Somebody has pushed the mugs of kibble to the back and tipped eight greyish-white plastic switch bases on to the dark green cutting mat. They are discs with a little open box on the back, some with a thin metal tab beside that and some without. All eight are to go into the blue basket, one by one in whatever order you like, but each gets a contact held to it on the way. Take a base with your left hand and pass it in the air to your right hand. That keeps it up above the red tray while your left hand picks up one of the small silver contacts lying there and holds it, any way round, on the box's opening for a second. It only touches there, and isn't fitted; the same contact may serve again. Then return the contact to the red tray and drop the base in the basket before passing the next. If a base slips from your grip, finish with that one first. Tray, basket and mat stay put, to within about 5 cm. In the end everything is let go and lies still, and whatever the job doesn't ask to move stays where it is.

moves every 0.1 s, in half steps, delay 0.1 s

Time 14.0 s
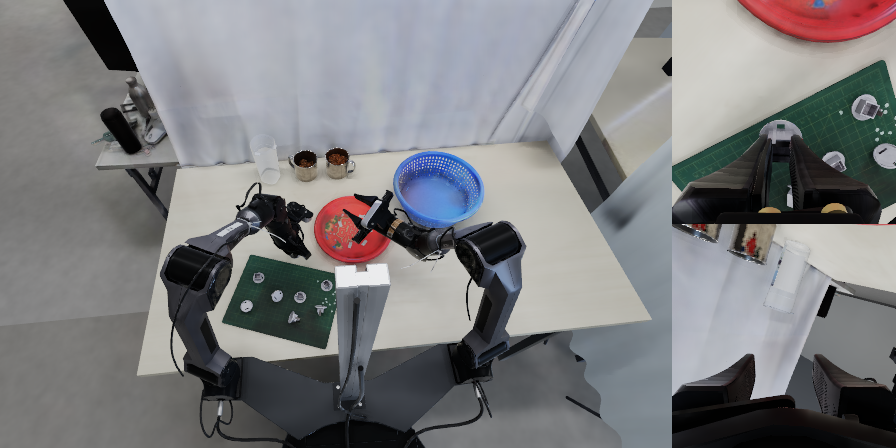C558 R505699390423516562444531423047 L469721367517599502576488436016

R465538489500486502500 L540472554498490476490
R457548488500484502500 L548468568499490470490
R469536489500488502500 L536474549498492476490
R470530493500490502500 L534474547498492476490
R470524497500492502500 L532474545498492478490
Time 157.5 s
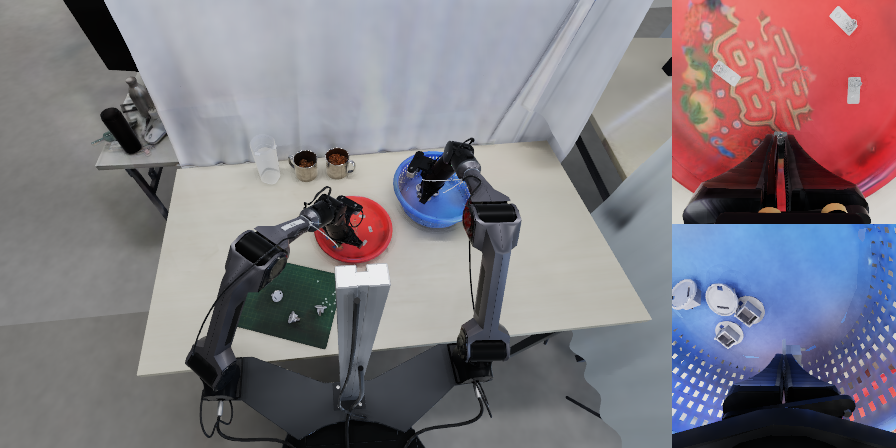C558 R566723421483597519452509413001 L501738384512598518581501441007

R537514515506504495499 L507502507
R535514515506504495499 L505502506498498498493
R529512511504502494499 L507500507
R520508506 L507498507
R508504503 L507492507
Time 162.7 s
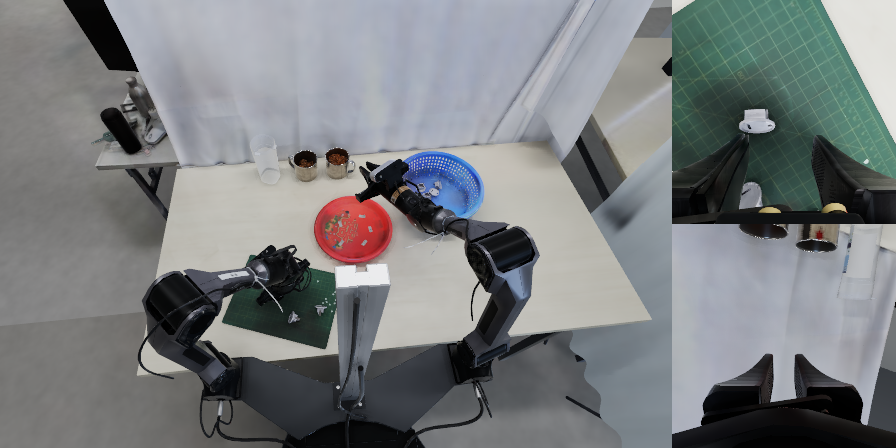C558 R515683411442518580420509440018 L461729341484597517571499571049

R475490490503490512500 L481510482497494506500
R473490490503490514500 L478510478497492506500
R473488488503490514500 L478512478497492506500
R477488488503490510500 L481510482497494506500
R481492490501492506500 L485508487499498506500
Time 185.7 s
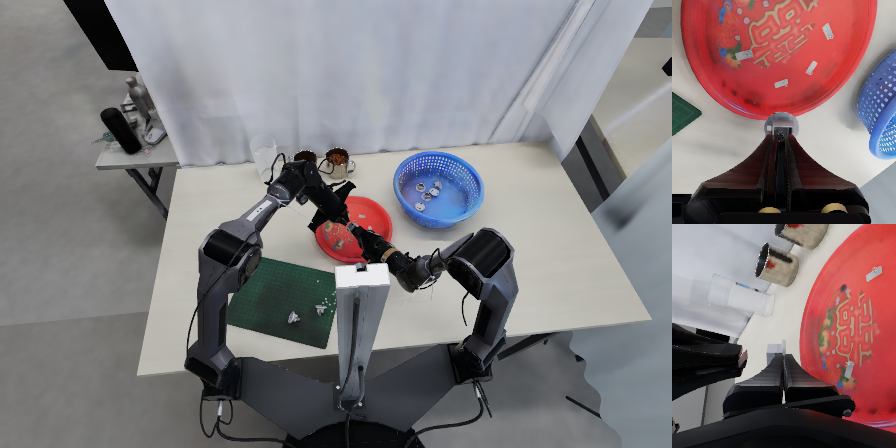C558 R510712378443534575548588496001 L504706381546589500566466567007

R496508504 L505486490
R498506502 L503490492
R498504502 L503494494
L500498496
hold
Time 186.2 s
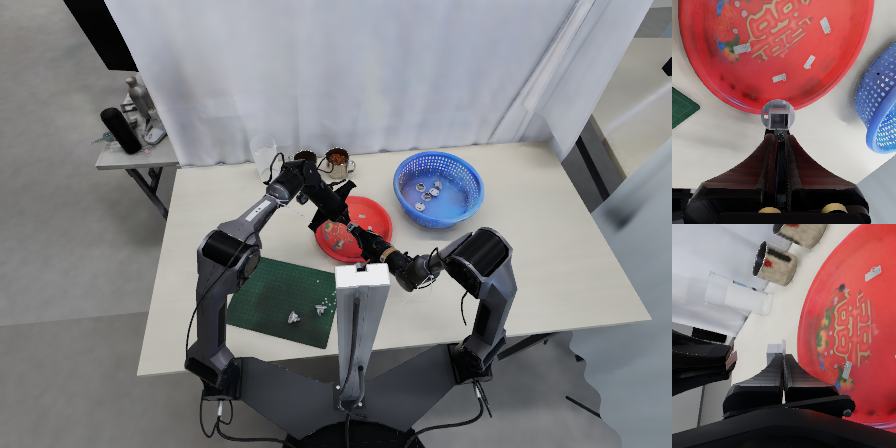C558 R510713378444535575549587496001 L505704380547588499566465567007

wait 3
L505514506
L507524511502502500493
L509530513
L509528513
L509526513
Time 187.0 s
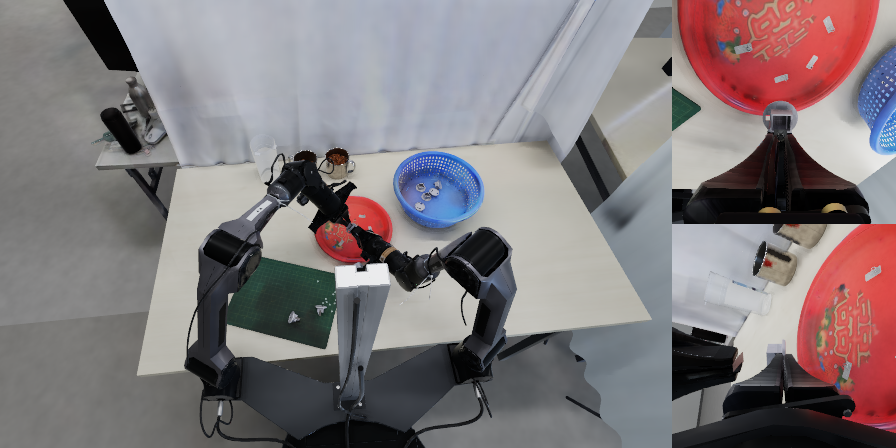C558 R509713378444535575549587496001 L505706380547588498566466567007

L511524513504500502493
L511524513
L511524511
L513522509
L513522507
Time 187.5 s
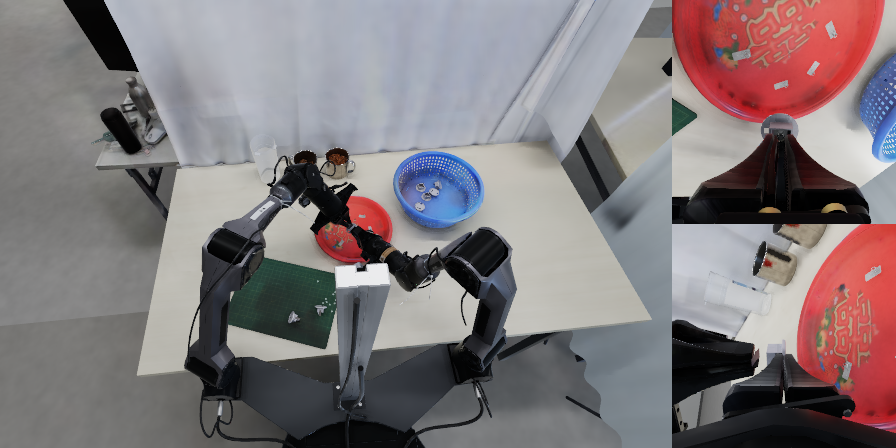C558 R509713378444535575549587496001 L506709381547588499566466567007

L512520505
L510518505
L508514505
L508512505
L508512505
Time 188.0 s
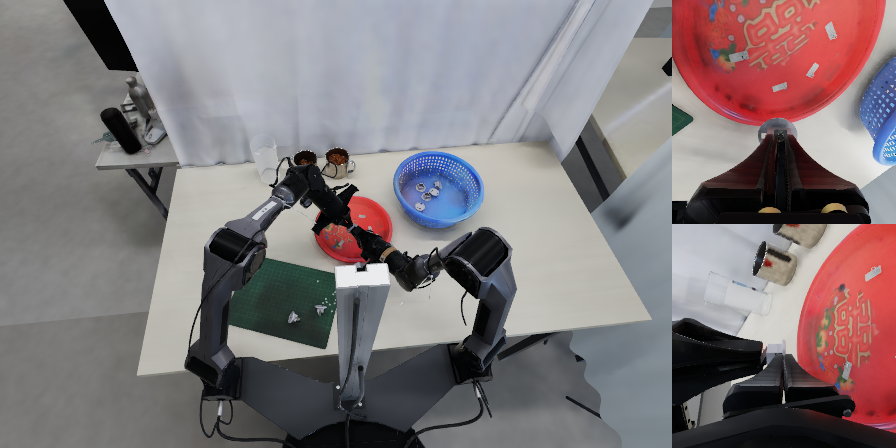C558 R509713378444535575549587496001 L506710382547588499566466567007

L508512505
L506508503
R500496500 L504506502
R500494500 L502504502
R500494500
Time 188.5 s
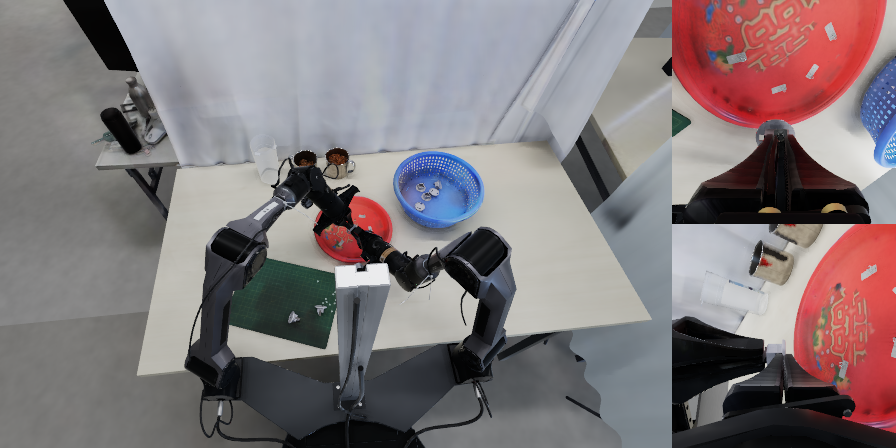C558 R510714378444537575550587495001 L507711382547589500566465567007

R500494500
R500494500
R500494500
R500494500
R498494500
R498494502
R498494502
R498494502
R498494502
R498496500
R498496500
R498496502
R498496500
R498496500 L492486499
R498496500 L486472499
R511490485 L486476501504508502493
R525484470500498502499 L486478503506514504493
R546478482494506499499 L489494507513526509493
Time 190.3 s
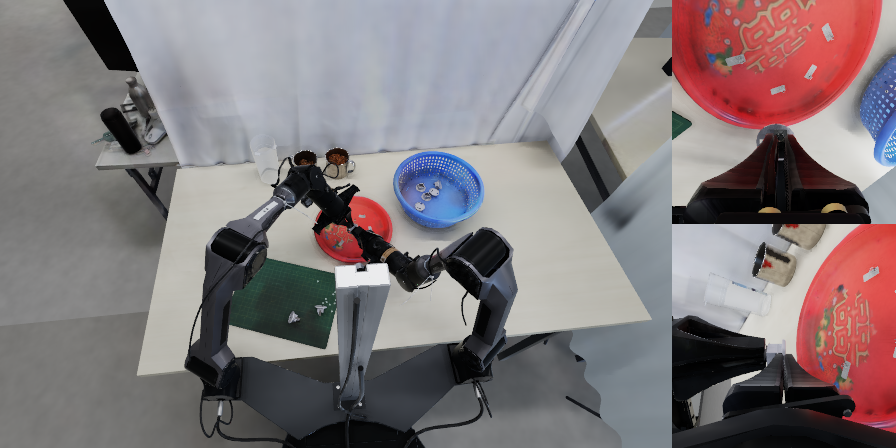C558 R511712377444534575549587497001 L507710382546589500569465564007

R562478503488514497499 L493508511517534511493
R572486528480522494499 L497514512519536512493
R579506541475526490499 L499510508517532511493
R576510549471526489499 L501504506515530509493
R553516535477520492499 L501496506511520507493
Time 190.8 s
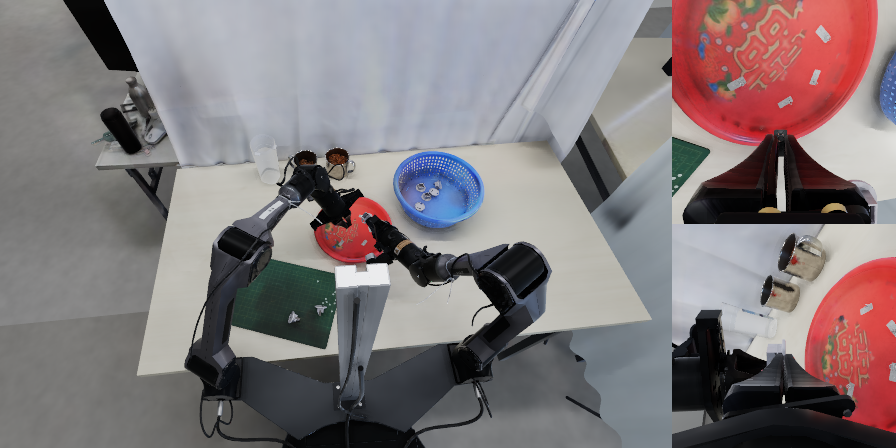C558 R522702383452536580547587489001 L506715384538592500583465543007

R555516535474520494499 L501496506512520505493
R561518539472522494499 L499498508511522507493
R574514550468526493499 L501502508513526507493
R555518533474520496499 L499498506509518507493
R555522533472520496499 L499498506509518507493
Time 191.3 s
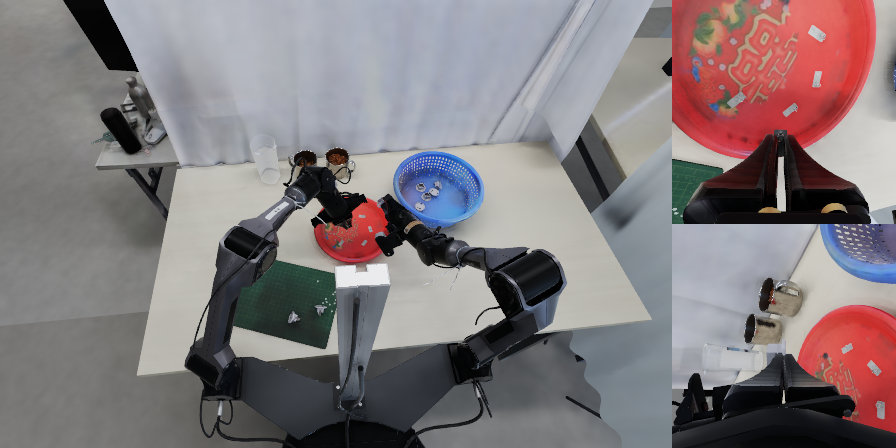C558 R533699393464544582547585475001 L507718385534594501590467528007

R561524537468520497499 L501498508511522507493
R572520548464524497499 L501500510513526507493
R556526531468518497499 L499496508510520505493
R556536529466516495499 L499498508509520507493
R561544533462518497499 L501498508511522507493
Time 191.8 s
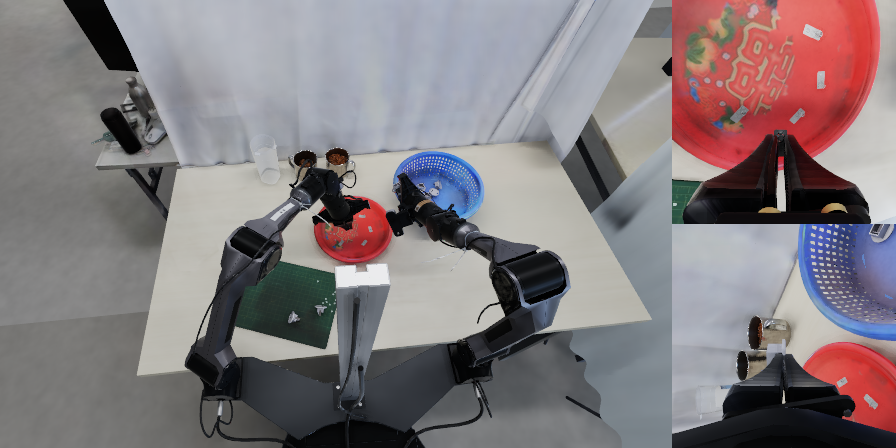C558 R542696402474553581543582461001 L507721386530595502595470513007

R575542544458522496499 L501500510513526509493
R558540527466516497499 L501496506510518505493
R556544525464514499499 L499496508509518507493
R556546529462512503499 L499498510509522507493
R567548540457516504499 L501500510511526509493
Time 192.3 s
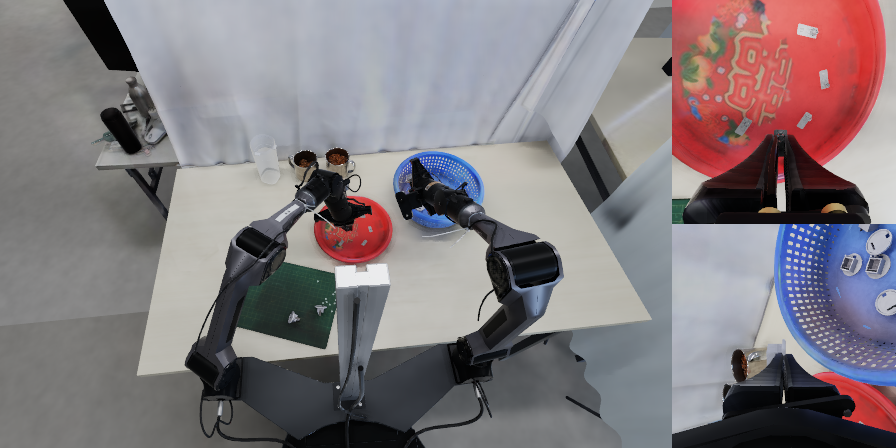C558 R554697412484564575538574445001 L507724387525597503597475496007

R548544522464512503499 L499496508509520507493
R545558518462510503499 L501496506509520507493
R546572520457510504499 L501498508511522507493
R554582527453510504499 L501500510513524507493
R554594523453510504499 L501502512513526507493
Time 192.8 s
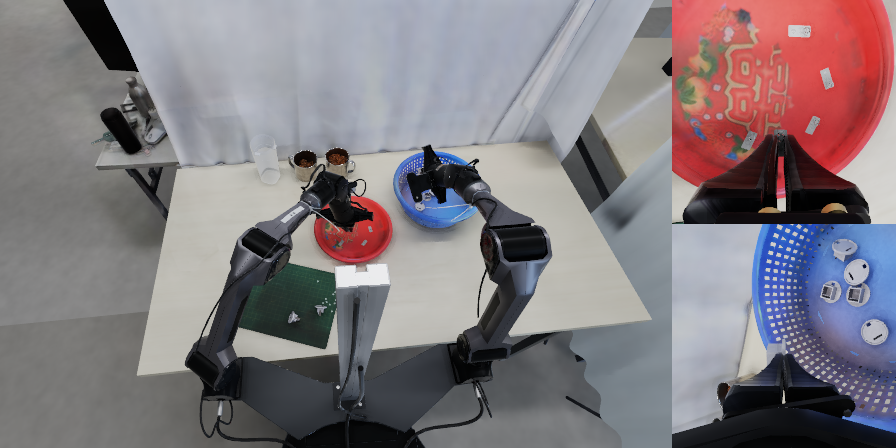C558 R564702422488576564532564430001 L508728387520598505596482479007

R545604514455508504499 L503502516515526507493
R540612507455508506499 L504502518517526508493
R526590496463506505499 L505496516514518505493
R519586490467504505499 L505498516516520505493
R513584485470504503499 L505500516516522505493
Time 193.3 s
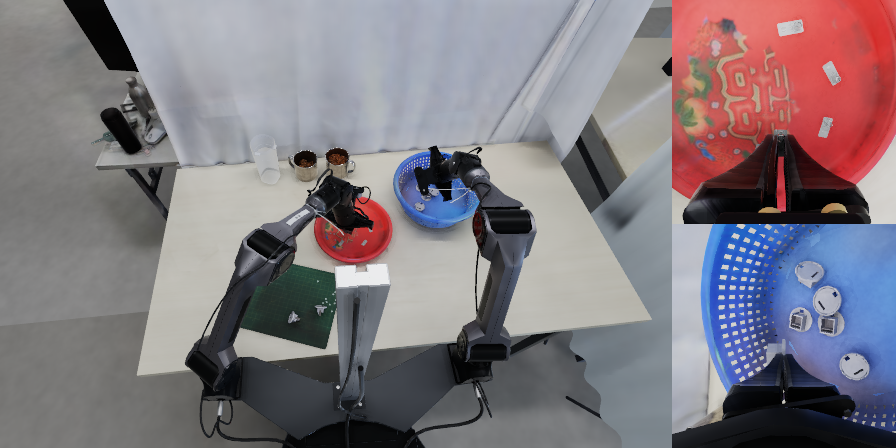C558 R571715428489586550528551419001 L508731389515599508592489462007

R511586485470504503499 L506502519516524505493
R510572481474504504499 L503500512512518503493
R508550477478502504499 L501510512510516503493
R506534476482502502499 L501512512510516503493
R506528476484502503499 L501516512510516505493
